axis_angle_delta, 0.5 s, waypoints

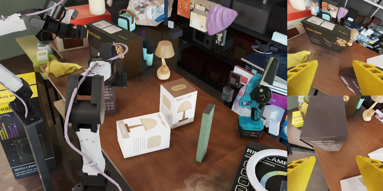R 280 16 203, 38 57 -73, 83 -55 0, 94. L 322 301 308, 84 13 -53, 30 -92 24, 82. Camera -256 -856 884, 52 62 -59, 77 -64 0

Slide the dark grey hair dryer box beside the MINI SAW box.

right position: -0.4 1.7 -0.6; rotation: 0.88 -0.33 0.34 1.5
left position: -0.3 0.0 0.6; rotation: -0.35 -0.82 0.45 3.4; gripper: 8.1
